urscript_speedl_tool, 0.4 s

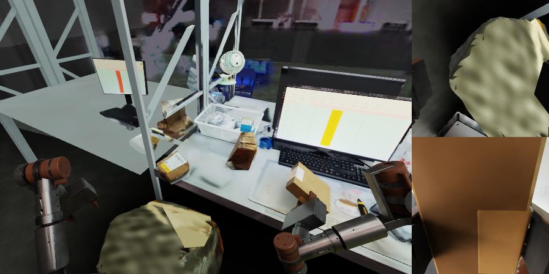R 379 610 489, 51 10 86, -44 88 16, 49. L -442 612 441, 1 95 31, 76 -21 61, 72. Base. Camera 721, 0 55 83, 100 1 0

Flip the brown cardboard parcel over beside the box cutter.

speedl(in_tool([0.048, 0.008, 0.041, -0.30, 0.05, -0.80]), a=5) # right
rq_move(101) # right
speedl(in_tool([0.000, 0.000, 0.000, 0.00, 0.00, 0.00]), a=5) # left
rq_move(0) # left
set_base([0.000, 0.000, 0.000])
